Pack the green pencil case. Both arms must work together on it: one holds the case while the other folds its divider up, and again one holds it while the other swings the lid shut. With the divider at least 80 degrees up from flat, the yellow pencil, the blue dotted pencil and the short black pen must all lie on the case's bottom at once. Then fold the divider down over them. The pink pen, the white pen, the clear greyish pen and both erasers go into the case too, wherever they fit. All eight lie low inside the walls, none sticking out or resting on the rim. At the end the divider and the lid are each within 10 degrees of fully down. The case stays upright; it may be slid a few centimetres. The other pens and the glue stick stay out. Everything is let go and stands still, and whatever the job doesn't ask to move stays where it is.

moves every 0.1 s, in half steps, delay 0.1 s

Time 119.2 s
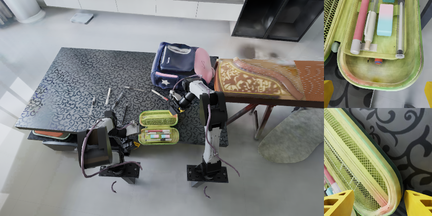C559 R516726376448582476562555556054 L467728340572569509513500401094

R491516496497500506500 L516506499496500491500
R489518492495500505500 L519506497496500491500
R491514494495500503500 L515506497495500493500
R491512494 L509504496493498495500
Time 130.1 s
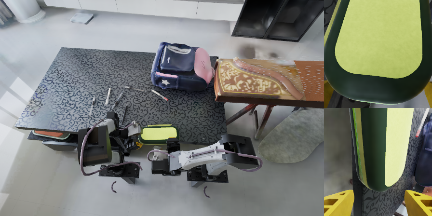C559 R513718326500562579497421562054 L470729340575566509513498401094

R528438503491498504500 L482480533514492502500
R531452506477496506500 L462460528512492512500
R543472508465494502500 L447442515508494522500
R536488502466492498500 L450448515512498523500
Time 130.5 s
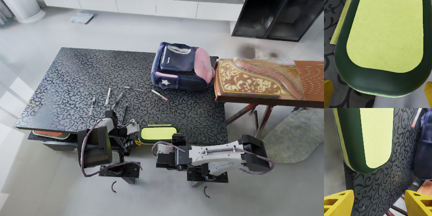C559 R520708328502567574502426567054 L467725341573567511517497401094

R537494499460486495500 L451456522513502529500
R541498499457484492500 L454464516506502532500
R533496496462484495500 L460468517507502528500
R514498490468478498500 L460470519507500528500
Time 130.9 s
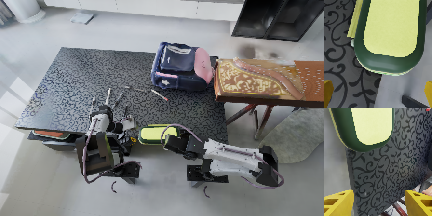C559 R529706331505579561505439579054 L461718343565575512517500401094

R506502489474480499500 L462472518503500527500
R506500491478482500500 L464472518505498527500
R500500490484484501500 L471478515504498523500
R496500491487486502500 L476480510503498519500
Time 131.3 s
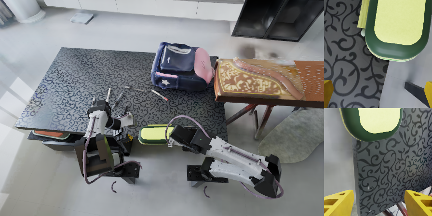C559 R533705331504586551502449586054 L457714345556582512516503401094

R496500491491488503500 L480480511501498516500
R497498493491490503500 L482480511503498517500
R499496496493490503500 L484480509501498514500
R497496495495490503500 L484482507501498514500
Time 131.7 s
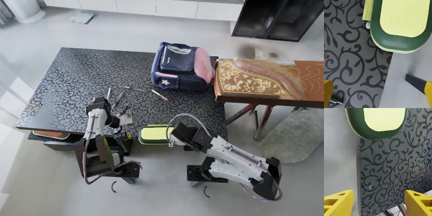C559 R533706331503588548500452588054 L454712346550586511517503401094

R495498495495490503500 L484480509501498514500
R493498495495492503500 L486484508502500511500
R493498495498492502500 L491488506503500507500
R493500495498492502500 L493492503
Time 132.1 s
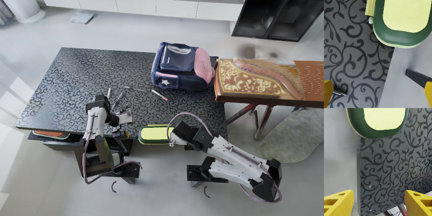C559 R534705331502588547500453588054 L453710347546588511517504402094

R493500495498494502500 L495492503
R493500495498494502500 L495492503
R495500495 L495492503
R496498497 L497494504
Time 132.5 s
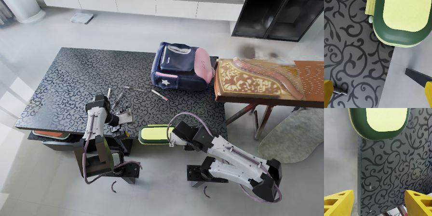C559 R533705331501589546498454589054 L452710347545589511517504402094

L497496504
L498496502
hold
hold
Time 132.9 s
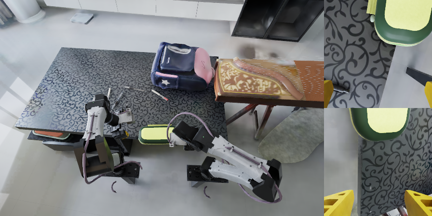C559 R533705330501589546498454589054 L452710348544589512517504402094

hold
hold
hold
hold
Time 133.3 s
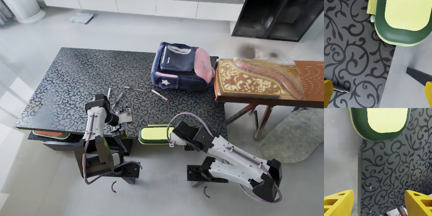C559 R533705330501589546498454589054 L452709348544589512517505402094

hold
hold
hold
hold
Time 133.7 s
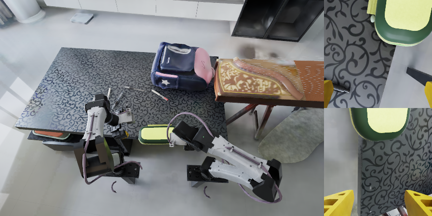C559 R533705330501589546498454589054 L452709348544589512517505402094

hold
hold
hold
hold
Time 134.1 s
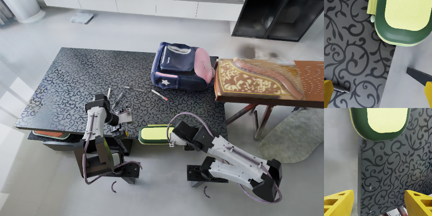C559 R533705330501589546498454589054 L452709348544589512517505402094

done
